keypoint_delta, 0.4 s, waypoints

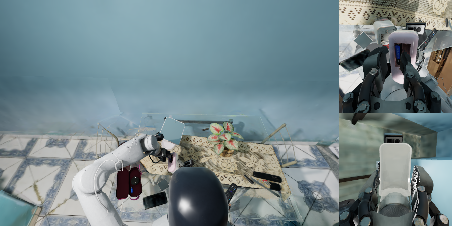R 3 1013 499, -55 -62 56, -75 67 -1, 58. L -40 975 518, 42 89 17, 91 -42 -1, 19. Camera 1281, -2 74 68, 100 3 0

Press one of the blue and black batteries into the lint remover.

R500500500468528499529473499 L500499499496502502504498502
